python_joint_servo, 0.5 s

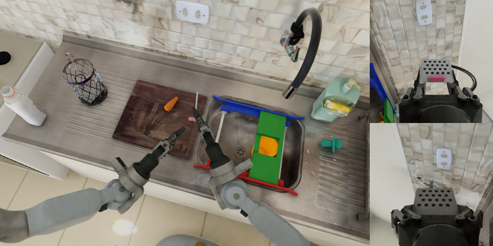R joints -34 70 -38 101 112 25 -7, 526 170 338, 70 64 31, 36 5 -93, 92. L joints 60 -9 27 -117 -144 -23 51, 459 192 311, 82 -50 29, -35 -4 93, 47. Camera 173 102 1025, 40 11 -91, 27 -96 0
right.servo_j([-0.585, 1.213, -0.665, 1.755, 1.956, 0.436, -0.124])
right.gripper.move(0.092)
left.servo_j([1.043, -0.152, 0.477, -2.050, -2.519, -0.404, 0.896])
left.gripper.move(0.047)

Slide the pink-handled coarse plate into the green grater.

right.servo_j([-0.584, 1.214, -0.665, 1.754, 1.956, 0.435, -0.124])
right.gripper.move(0.051)
left.servo_j([0.999, -0.183, 0.450, -2.048, -2.499, -0.394, 0.811])
left.gripper.move(0.056)
